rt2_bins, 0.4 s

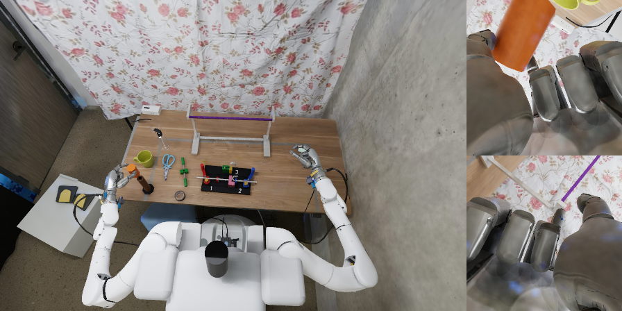R 488 -316 349, 41 86 -29, -82 49 30, 22, tips -60 -145 235, -56 -175 235, -29 -143 139, -8 -144 135, 11 -149 126. L 382 519 252, 67 -54 -51, 62 78 -1, 41, tips -67 142 222, -68 196 223, -33 154 124, -12 156 120, 8 162 113. Camera -193 -43 1420, 51 2 -86, 5 -100 0

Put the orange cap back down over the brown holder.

0 128 128 128 128 128 128 191 128 128 128 128 128 128 128 128 128 128 128 128 128 128 128 125 121 119 128 128 128 255 128 128 128 128 128 128 128 128 128 128 128 128 128 128 128
